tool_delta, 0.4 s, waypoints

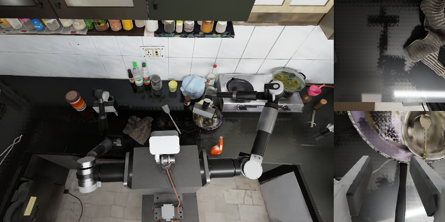R 237 1193 625, 1 100 10, 93 3 -38, 30. L -447 1163 637, 3 100 3, 100 -4 2, 82. Camera 1358, -2 87 50, 100 2 0

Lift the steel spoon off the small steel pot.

R524565509496489523501
